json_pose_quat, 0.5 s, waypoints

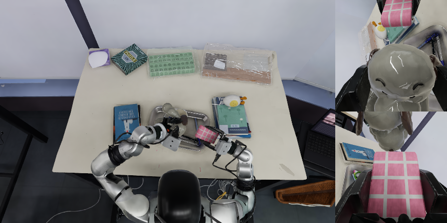R 293 -101 233, 52 85 -1, 71 -42 56, 50. L 297 3 276, 40 -71 -57, -58 29 -76, 63. Camera -29 23 1052, 45 3 -89, 2 -100 -2
{"right": {"position": [0.293, -0.101, 0.233], "rotation": [0.149, -0.491, -0.516, -0.686], "gripper": 0.050}, "left": {"position": [0.297, 0.003, 0.276], "rotation": [0.032, -0.377, 0.803, -0.460], "gripper": 0.063}}

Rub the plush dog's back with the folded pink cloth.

{"right": {"position": [0.285, -0.082, 0.248], "rotation": [0.162, -0.455, -0.544, -0.686], "gripper": 0.007}, "left": {"position": [0.301, 0.005, 0.285], "rotation": [0.036, -0.382, 0.794, -0.472], "gripper": 0.023}}
